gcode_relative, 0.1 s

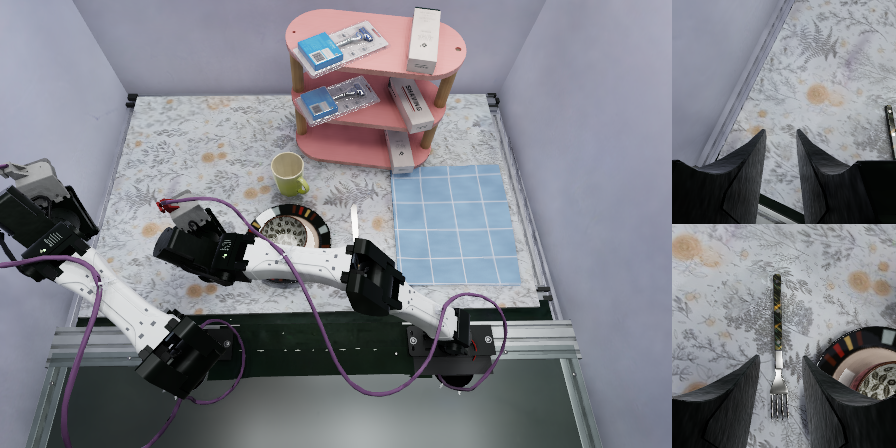R 215 250 137, 77 37 -53, 50 -85 13, 33. L 199 477 240, 73 36 -58, 44 -90 0, 24. Camera -186 -13 970, 46 -3 -89, -2 -100 2

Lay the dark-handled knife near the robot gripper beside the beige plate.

T1 G91 G1 X-0.8 Y0.1 Z0.1 A0.0 B0.0 C0.0 S33.6
T2 G91 G1 X0.0 Y0.0 Z0.0 A0.0 B0.0 C0.0 S24.1
